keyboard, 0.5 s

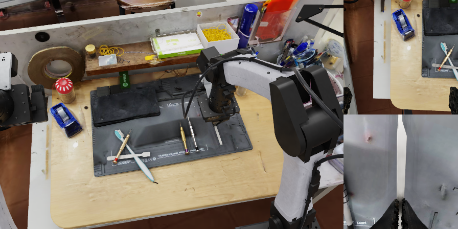R 126 772 471, -1 100 0, 98 1 21, 6. L -298 500 326, -9 89 46, 98 0 19, 94. Camera 813, 0 84 54, 100 0 0

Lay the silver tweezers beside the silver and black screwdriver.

R> f1 x6
